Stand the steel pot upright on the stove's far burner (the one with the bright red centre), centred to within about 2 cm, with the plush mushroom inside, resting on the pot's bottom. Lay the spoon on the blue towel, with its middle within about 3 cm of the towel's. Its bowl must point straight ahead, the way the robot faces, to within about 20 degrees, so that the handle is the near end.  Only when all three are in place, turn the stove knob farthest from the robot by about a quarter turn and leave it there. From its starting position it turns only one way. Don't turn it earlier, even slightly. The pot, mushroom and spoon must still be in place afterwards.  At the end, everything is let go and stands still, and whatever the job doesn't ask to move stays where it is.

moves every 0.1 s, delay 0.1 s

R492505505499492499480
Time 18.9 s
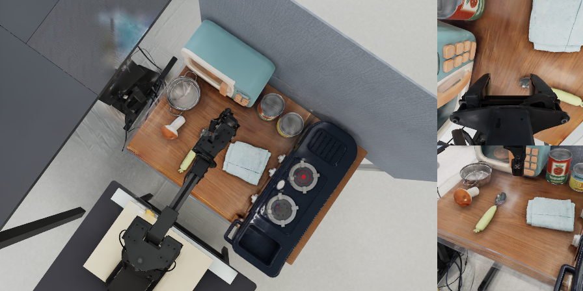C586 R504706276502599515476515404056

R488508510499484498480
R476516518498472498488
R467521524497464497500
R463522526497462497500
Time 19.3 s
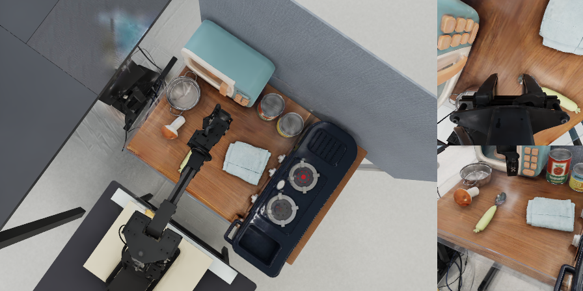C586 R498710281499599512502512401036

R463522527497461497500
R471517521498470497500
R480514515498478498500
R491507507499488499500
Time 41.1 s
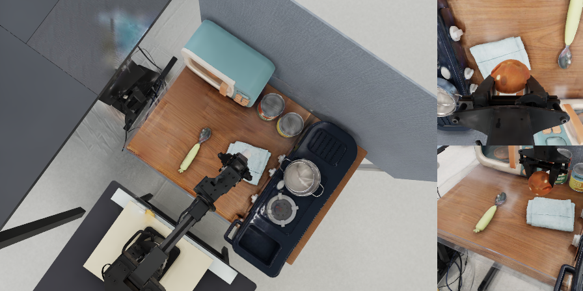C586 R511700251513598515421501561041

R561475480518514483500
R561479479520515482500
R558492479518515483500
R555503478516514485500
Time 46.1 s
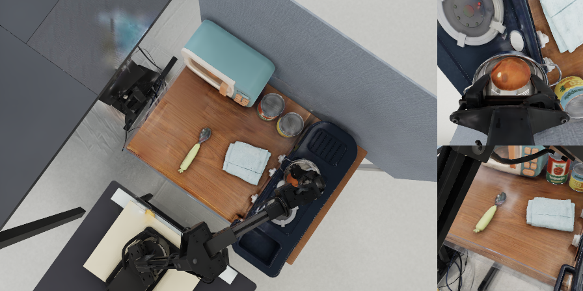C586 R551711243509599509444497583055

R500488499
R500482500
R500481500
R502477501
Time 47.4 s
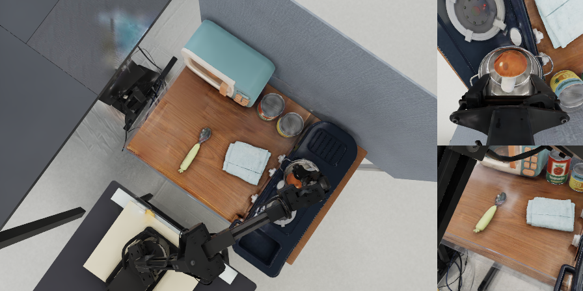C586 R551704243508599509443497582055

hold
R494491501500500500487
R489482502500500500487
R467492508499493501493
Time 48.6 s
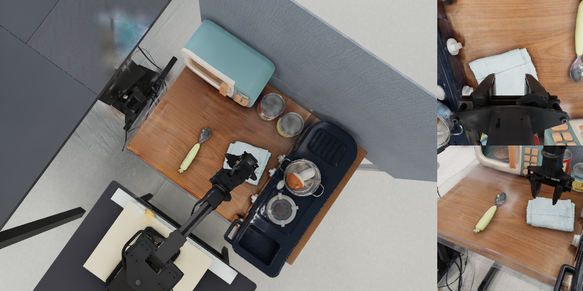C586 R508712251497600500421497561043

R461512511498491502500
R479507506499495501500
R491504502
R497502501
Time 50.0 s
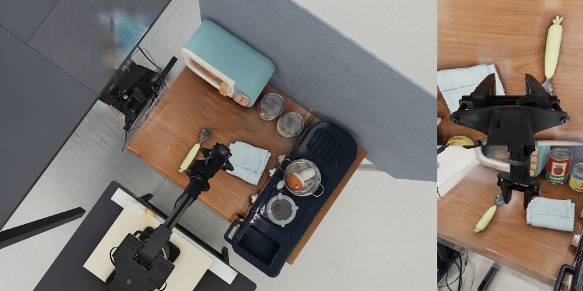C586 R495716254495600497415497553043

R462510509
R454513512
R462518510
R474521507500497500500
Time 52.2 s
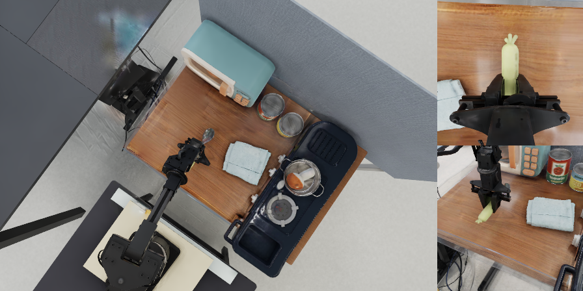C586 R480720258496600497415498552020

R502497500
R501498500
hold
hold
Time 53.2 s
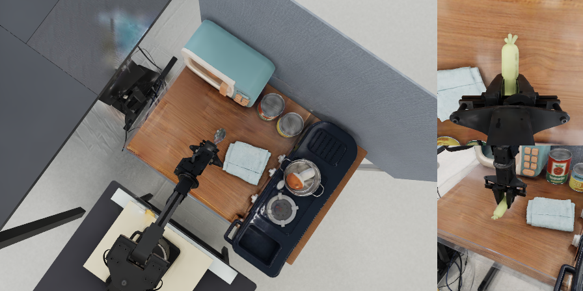C586 R491717256497600500413498550020

R558503484499506501490
R543507487499504501490
R531510489499504501490
R516514493
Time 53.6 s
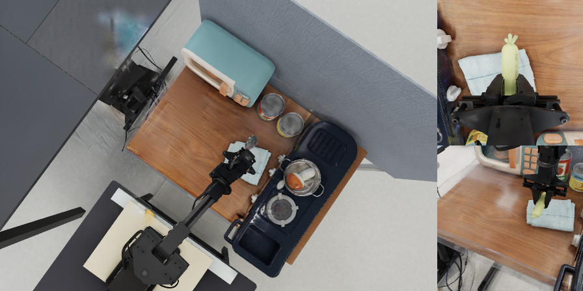C586 R511717252497600500416498554020

R507518497
R502521498
R500522499
R499515499499500501514
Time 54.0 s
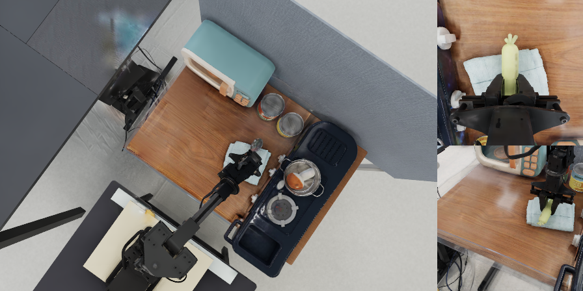C586 R514722251496600499417497555020

R499508499499500501512
R499504499500500500509
R498504499
R499504499
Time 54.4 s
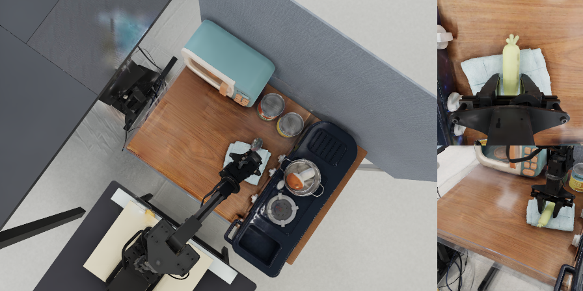C586 R514724251496600499417498555031

R499504498
R499503499
R498502499
R499502499
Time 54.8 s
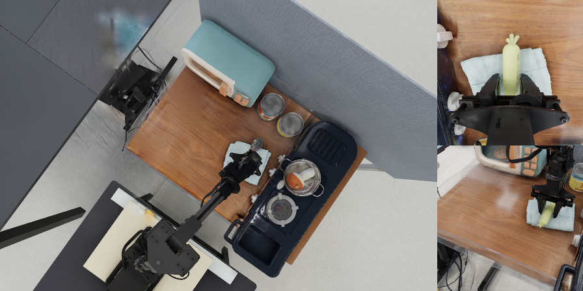C586 R514724251497600499417498555031

R499502499
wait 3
R500488500
R501475500
R510474505500510499512
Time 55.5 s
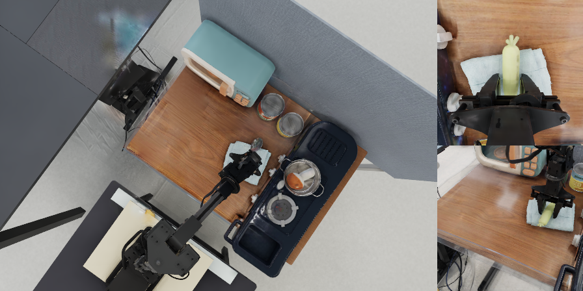C586 R514724251495600498417497555031

R518478509499520498512
R520486509499530497507
R516494506498535497500
R514498505497536499500
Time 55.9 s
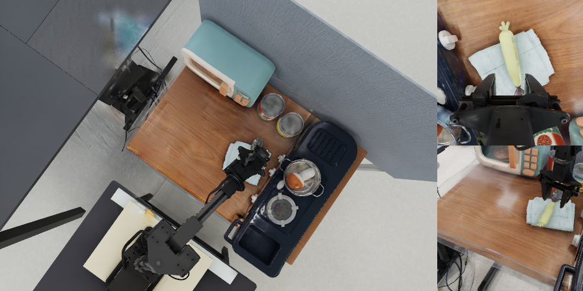C586 R518717254496600498438499578043

R516496507498535498500
R519496508498535497500
R519498507497535498500
R519499507497536498500
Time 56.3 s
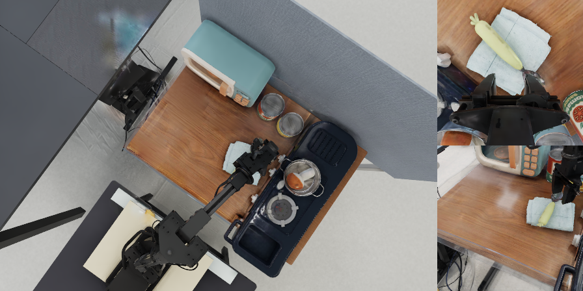C586 R523717258496600496485503599043

R519499507497536498500
R519498507497534498500
R519499507498533498500
R515499505499526498500
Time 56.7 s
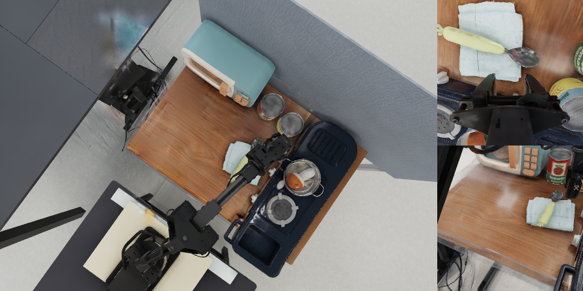C586 R531717262495600494535507593043

R512499503499519499500
R506498502499510499500
R504498501500504499500
R502497501
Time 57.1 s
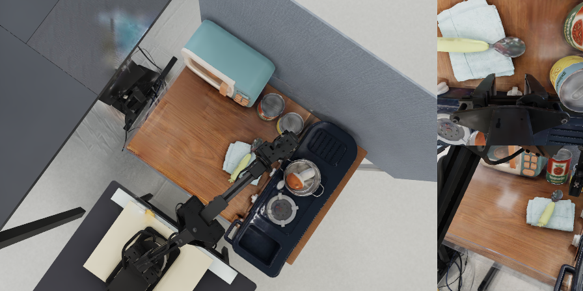C586 R534717264494600493554509584043

R502496501
R502496500
R502496500
R501497501
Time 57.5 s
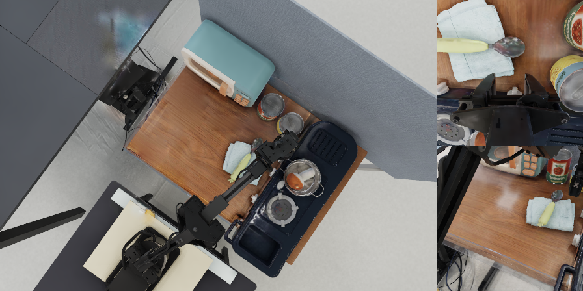C586 R535717264494600493554509583043

hold
hold
hold
R502502498496499494500
R503506498492498489500
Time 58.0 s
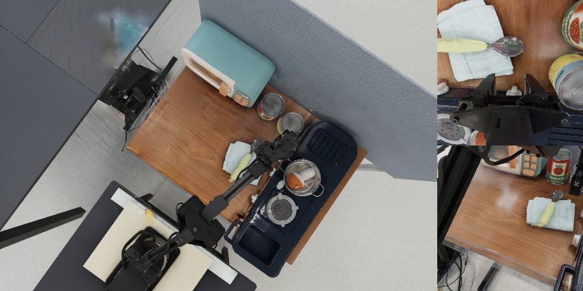C586 R535717263496600492555509583043

R504509499488497483500
R504515498485496479500
R500515502483494478500
R498513504484494479500
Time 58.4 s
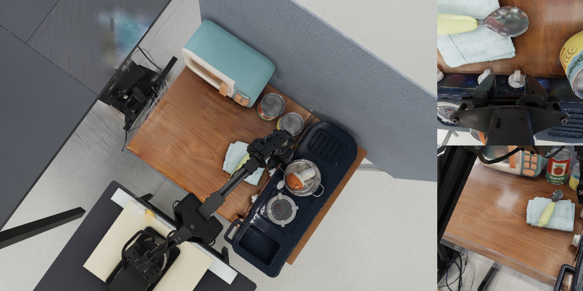C586 R540722259521594473559510580043

R499512503489494486500
R500512501492496492500
R503513497496498496500
R505513496
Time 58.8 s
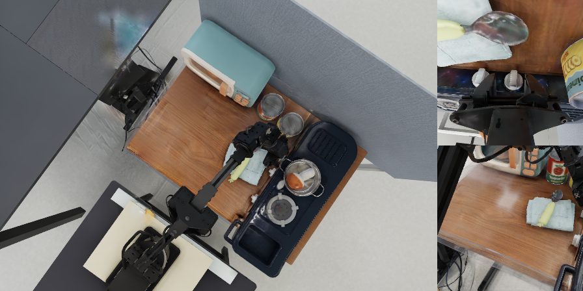C586 R542725259541583462557509582043

R503508497499499501475
R501504498499499501475
R500503499499499501485
R499503499499499501490
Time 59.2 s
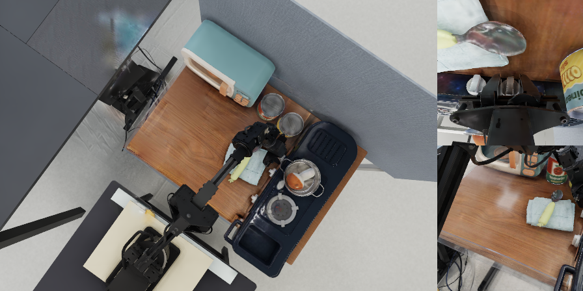C586 R542727260542583463555509583028

R500502499500500500490
R500503499500499500490
R500502499
R500501498
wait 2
R500501499507500495490
R500500500514500490490
R500499500520501487490
R500499499521501486492
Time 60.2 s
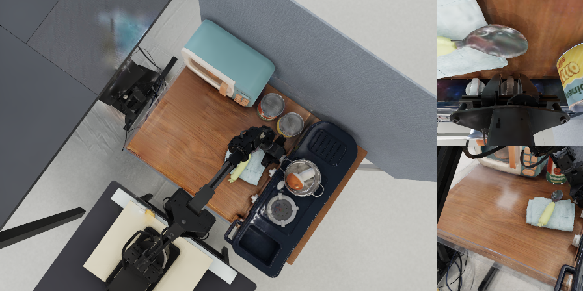C586 R542727260551582473554493584027

R500499498520501487492
R500499499519501488492
R500500498511501493490
R500500497503500499490
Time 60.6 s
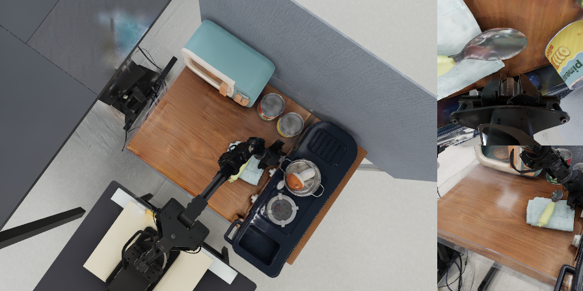C586 R542727261566575494550462578027

R501500498501501500514
R501500498501501500508
R501500497500501500505
hold
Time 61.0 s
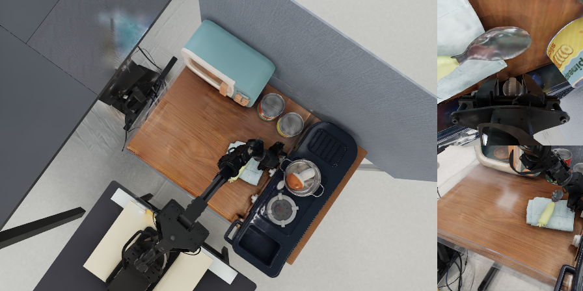C586 R542727260566575495550461577036

hold
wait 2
R495498505
R489498509
R490497509494499505508
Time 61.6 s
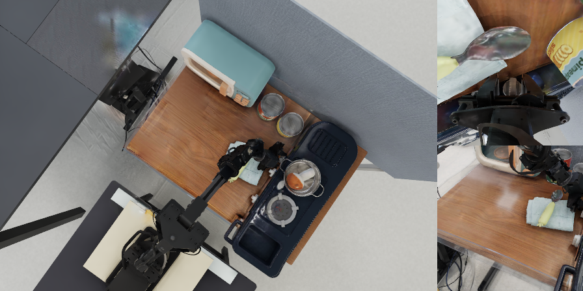C586 R542727260566575495551460576035

R492498507486499511508
R495499504481500515505
R498500504479499516500
R500502504481499515500
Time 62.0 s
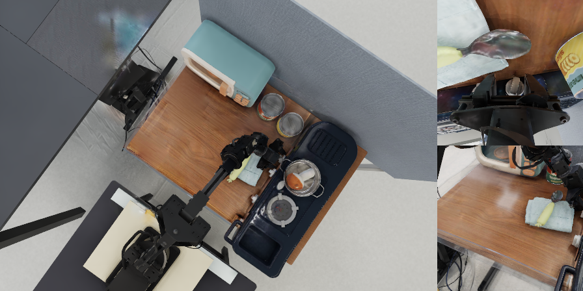C586 R540726259554581477556486582043

R501503504483498513500
R504507501491498508500
R507507498498499503500
R504503499500499501475
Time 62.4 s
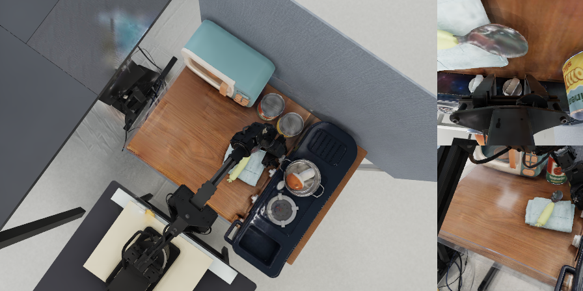C586 R541727259544581461555510583043

R502500500500499500475
R501500500500500500485
R500500500500500501491
R500500500500500501492
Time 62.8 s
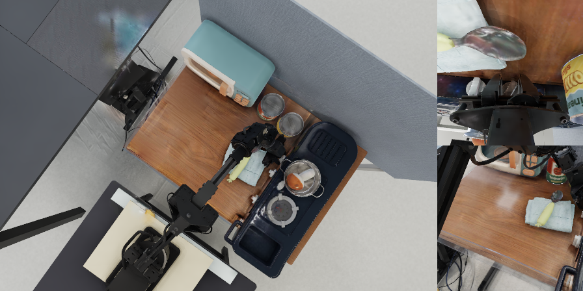C586 R542728259544582463554509583027

R500500500500500501492
R501499500508500495490
R501500500515500490490
R499500500520500487490
R499497501521500485490
R499497499520500486490
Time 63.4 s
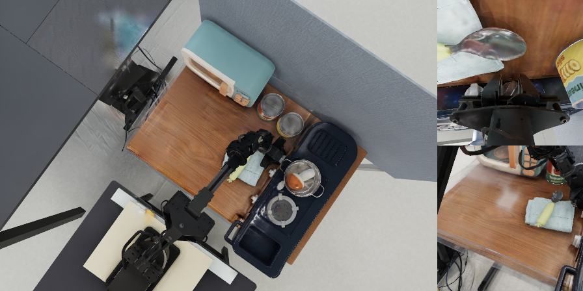C586 R542728260555581480554484583027

R499497499518500487490
R499498498510500493490
R498500498
R498501498500500500514
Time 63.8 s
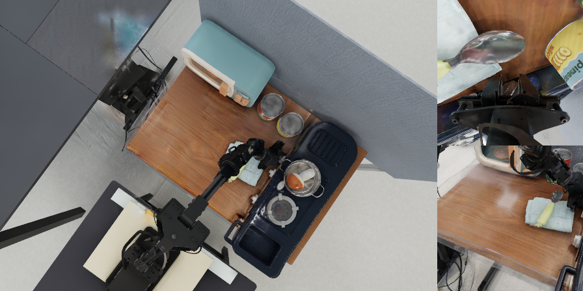C586 R543727261566575495550460577027

R498502498500500501508
R498502498500501501505
R498501499
hold
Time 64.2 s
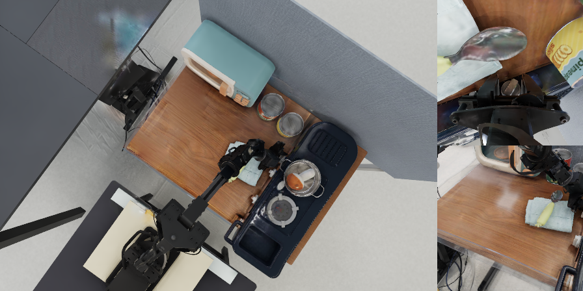C586 R543727260566575495550461577035

hold
hold
R494500504
R488500508
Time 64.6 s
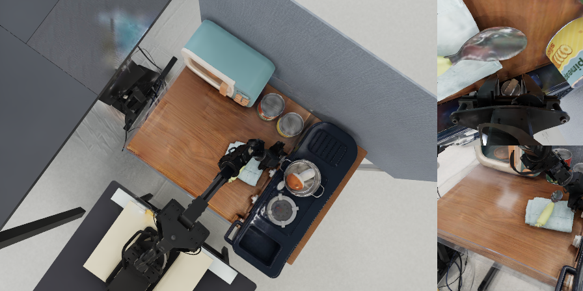C586 R543727260566575495550460577035

R489499509493499505509
R493497507486498510509
R496497506481499514505
R498499505479499515500
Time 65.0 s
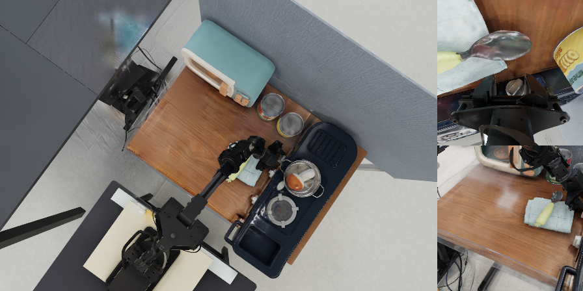C586 R540727259558579484554477581043

R501501505481499514500
R502503504483499513500
R505505502491499507500
R508506499
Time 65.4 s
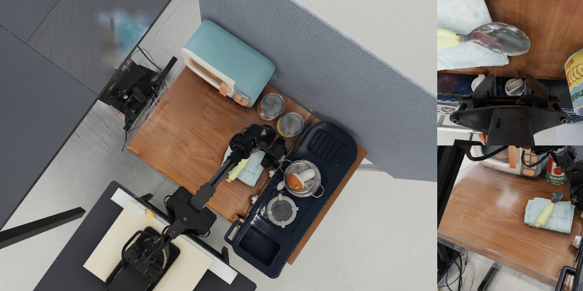C586 R541727259544581462556508582043

R505503500500499501475
R503500501501499500475
R501499502501499500485
R501499501500500500491
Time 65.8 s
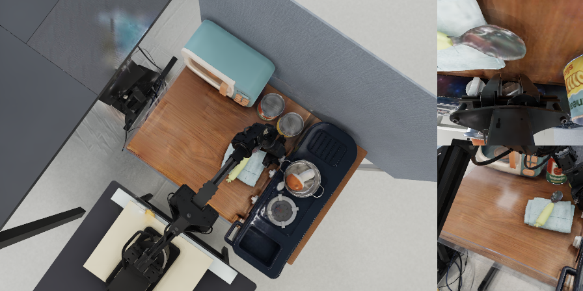C586 R542728259543582462555510583028

R502498501500500500491
R501498502501499500491
R501499501508499494490
R501500501515500489490
R499500501519500487490
R499497501520500485490
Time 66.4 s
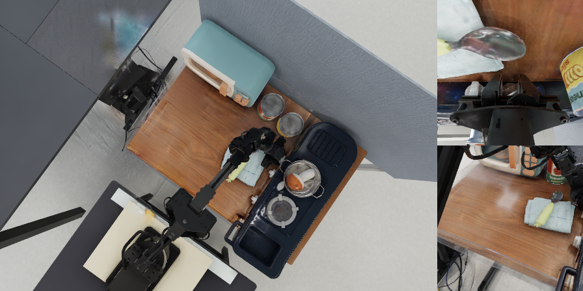C586 R542728259550582473555494583027

R499496500520500486490
R499497500519500487490
R499499499511500493490
R499500498
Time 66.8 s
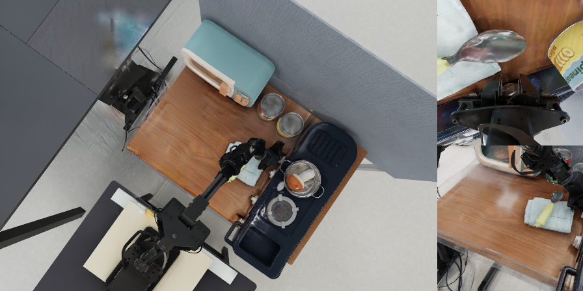C586 R543727260565576494551462578027

hold
R499501499
R499501498
R499502498
hold
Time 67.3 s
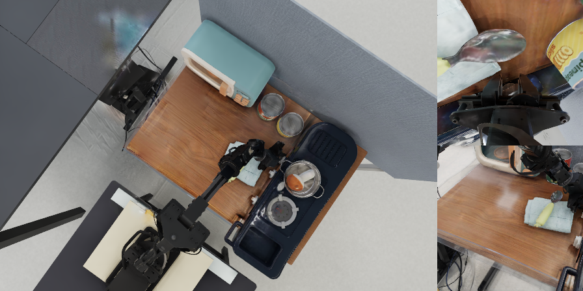C586 R542727260566575496550461577027

hold
hold
hold
hold
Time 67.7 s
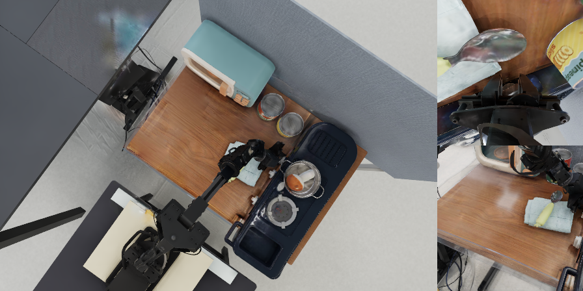C586 R542727260566575496550460577027

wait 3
R499500501499500500514
R500500500500501500508
R499500501500500500505
R500499502
